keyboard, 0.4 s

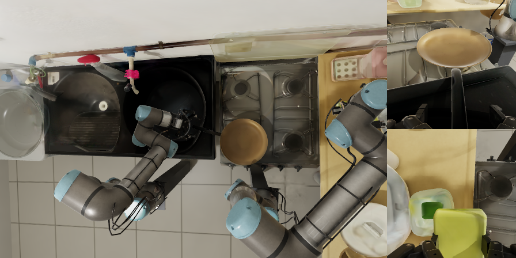R 387 1008 16, 14 98 -14, -99 13 -11, 59. L -230 1234 -58, 72 64 -25, -30 -3 -95, 88. Camera 1320, -20 98 -5, 98 20 0

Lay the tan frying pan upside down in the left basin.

R> x40
